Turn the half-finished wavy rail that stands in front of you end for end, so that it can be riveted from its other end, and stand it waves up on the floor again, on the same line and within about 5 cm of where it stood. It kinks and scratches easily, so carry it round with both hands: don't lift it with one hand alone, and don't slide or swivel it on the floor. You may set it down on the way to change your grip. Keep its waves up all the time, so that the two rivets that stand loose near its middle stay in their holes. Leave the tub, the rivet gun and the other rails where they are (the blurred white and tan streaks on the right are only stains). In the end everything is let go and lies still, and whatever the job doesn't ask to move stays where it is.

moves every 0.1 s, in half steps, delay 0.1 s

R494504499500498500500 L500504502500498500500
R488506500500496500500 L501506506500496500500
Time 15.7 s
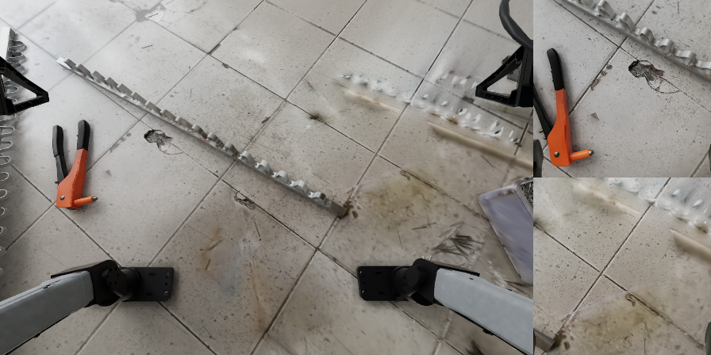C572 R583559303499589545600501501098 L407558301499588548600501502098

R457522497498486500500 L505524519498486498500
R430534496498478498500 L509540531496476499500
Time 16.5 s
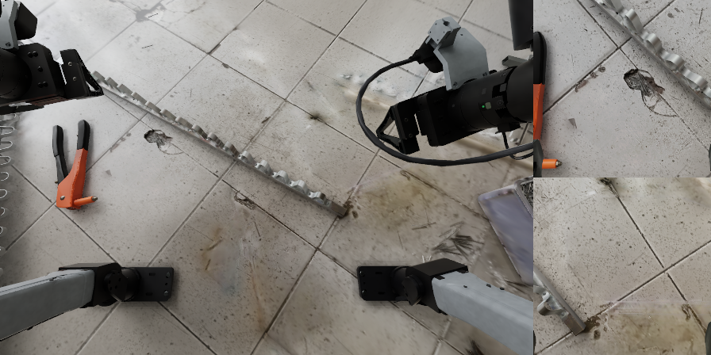C572 R552576299484593534592501540098 L412575314489592539596500527098

R364572511500462498500 L506578570497434496500
R362576509499460496500 L507578568497434496500
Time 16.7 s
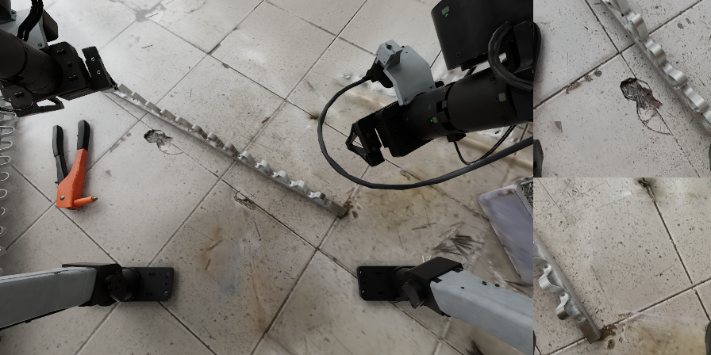C572 R540582299480593530586502551098 L414582320485593534591500541098

R361576507499460496500 L509572567500436498500
R360574509500458498500 L510566569502436498500
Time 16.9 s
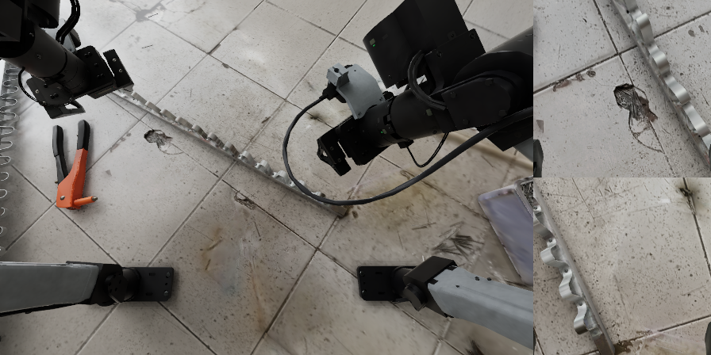C572 R528588298478594526578501562098 L415590325481594529585501553098

R359576508500458498500 L509566567502436498500
R359574508500456498500 L509572565499438496500
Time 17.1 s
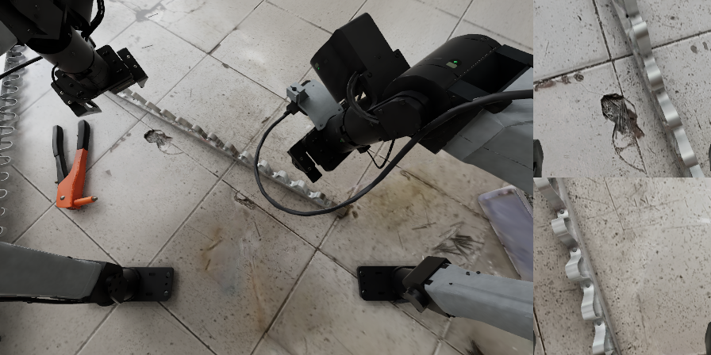C572 R517596298477595521571501571098 L417596331478594525576500565098

R372560509502460500500 L507568554497444496500
R385544513505464503500 L505562542498450498500
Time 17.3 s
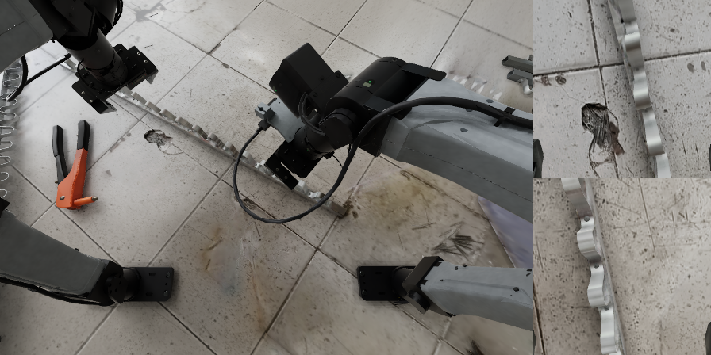C572 R507604297478596516562501579098 L418602337477595522567499575098

R421522511505474505500 L502538522498464500500
R447508509505482505500 L499520508498474502500
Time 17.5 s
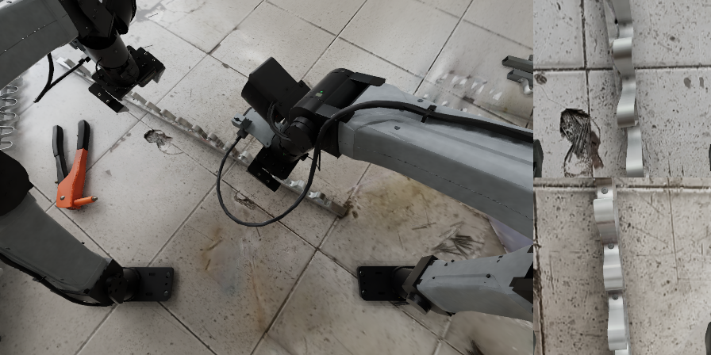C572 R499609297477596514555501584098 L419607341476595519558498581098

R471496507503490504500 L498508498498484502500
R481492505503494504500 L495504497497490505500
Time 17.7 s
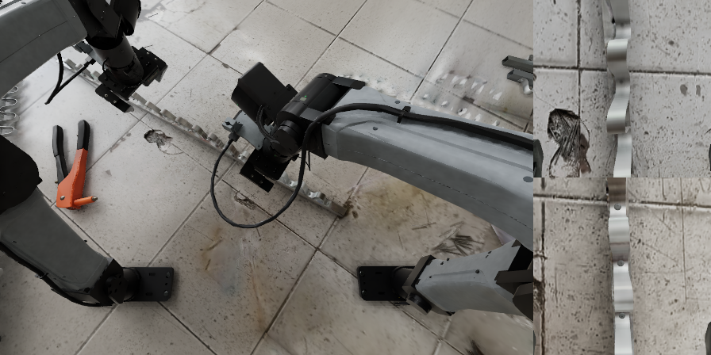C572 R496610298476596515552500586098 L419608342476595519553497584098

R486494502 L495504495495494505500
R490498500 L495506493495496505500
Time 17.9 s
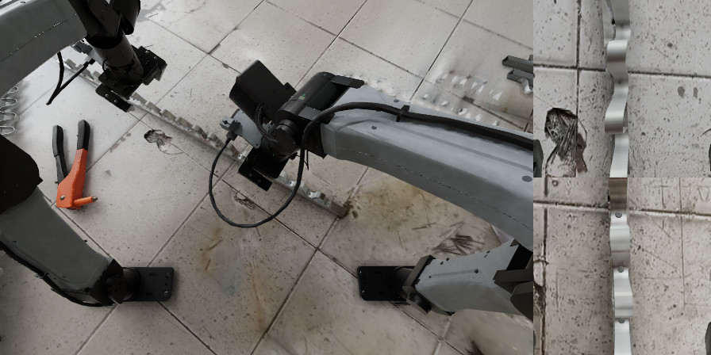C572 R495609298475596515551500586098 L419608342476595519552496585098

R492498499 L494506491495496505500
R492498499 L496508490493496505500
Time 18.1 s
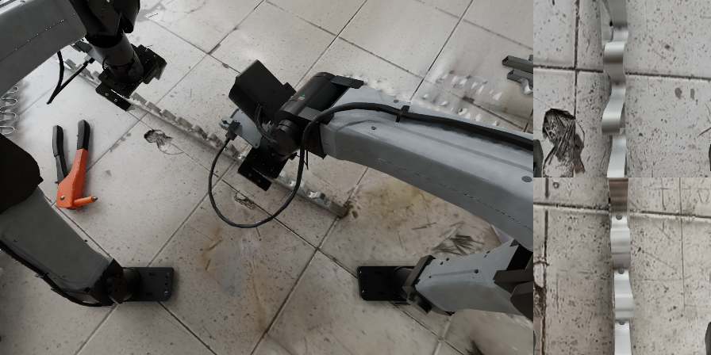C572 R495609298474595515551500586098 L419608343476595519551496586098

R494498499 L496508490493498505500
R496500499 L498506490494498503500
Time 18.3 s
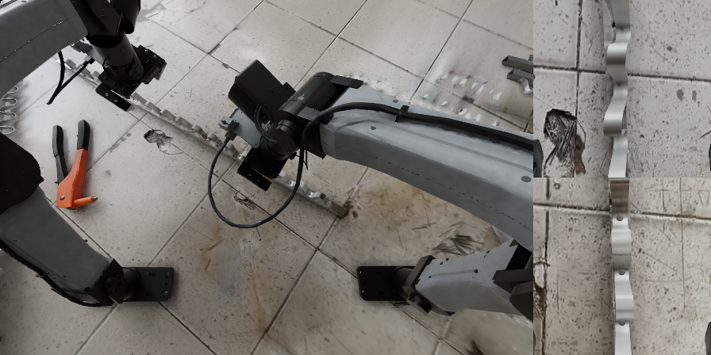C572 R494609299474595516550500586098 L419608343475595518551497586098

R498500498 L497502492
L497498494
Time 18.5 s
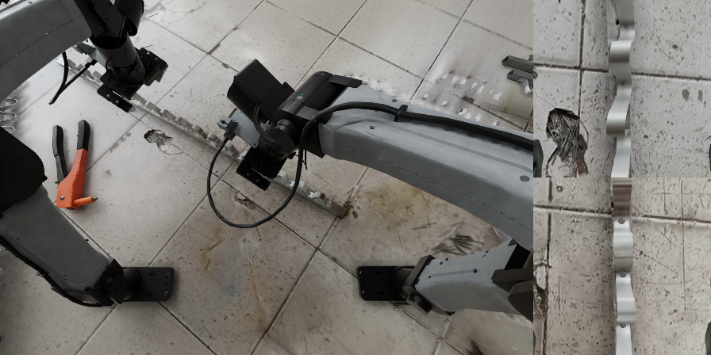C572 R494609299474595515550500587098 L419609342474595517550499586098

L497498496
hold
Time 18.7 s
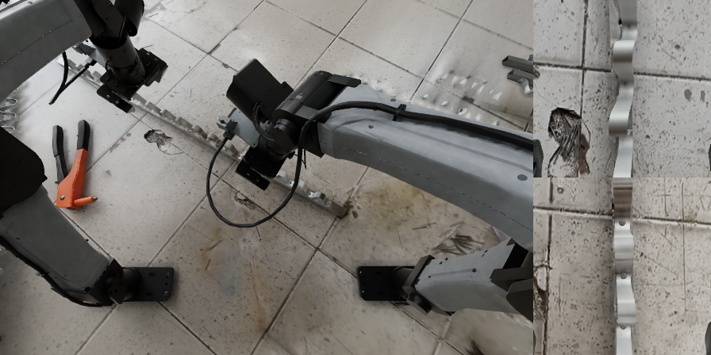C572 R494609299474595515550500587098 L419609342473595516550499586098

hold
hold
hold
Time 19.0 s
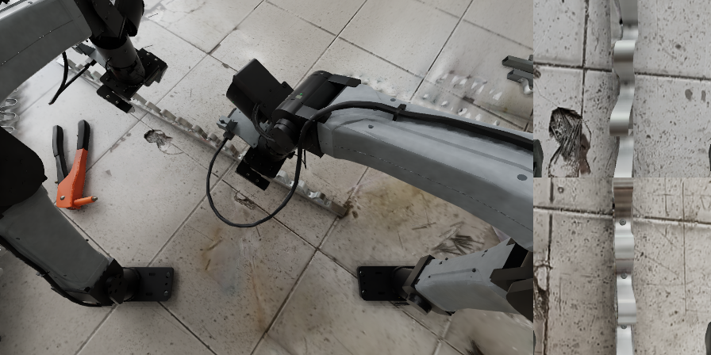C572 R494609299474595515550500587098 L419609342473595516550499587098

hold
hold
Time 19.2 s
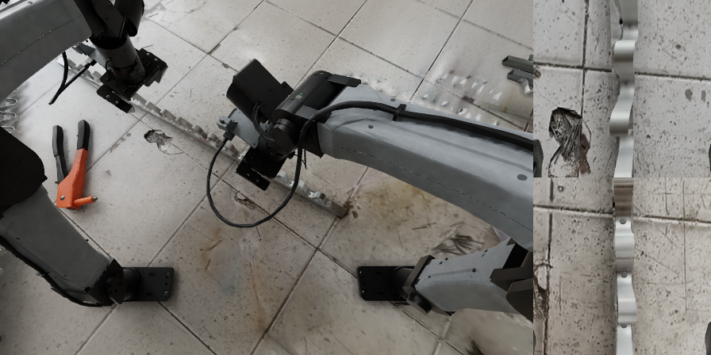C572 R494609298474595515550500587098 L419609342473595516550499587098

hold
R500514502500500500479 L500514500500500500480
R499530504500500500479 L500528500500500500480
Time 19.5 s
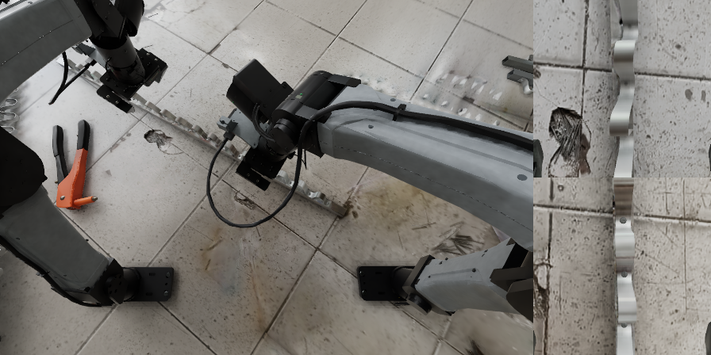C572 R494609298474595515550500587093 L419609342473595516550499587094

R499560506500498500486 L498556502500500500485
R501588506 L497576507502498500495
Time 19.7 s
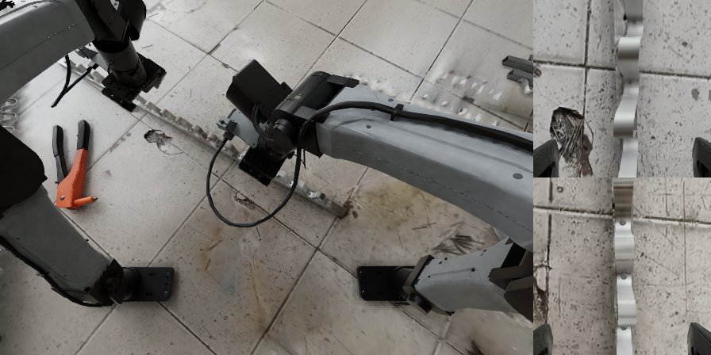C572 R493610299474595515549500587077 L419612341473595515550501587078

R503598506498498498490 L498584512504498499489
R499590508500500502491 L499586516506500499492
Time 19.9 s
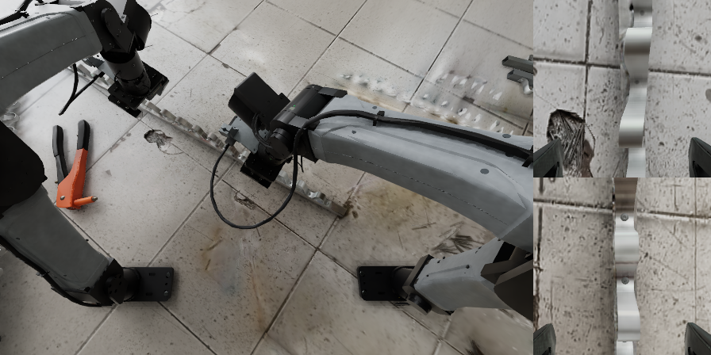C572 R494617298475596513549501587073 L419617340473595514550501587072

R496566511503500506485 L499574518506500499486
R495548509505500505489 L499560518506500499489
